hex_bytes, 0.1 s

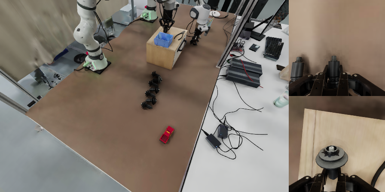R 178 623 1155, -1 100 1, 95 1 -30, 26. L 521 833 1263, 0 100 1, -48 1 -88, 27. Camera 858, -2 82 57, 100 2 0

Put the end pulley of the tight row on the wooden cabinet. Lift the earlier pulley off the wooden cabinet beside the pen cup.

8017F380A7E67D181A738800800800800800800740
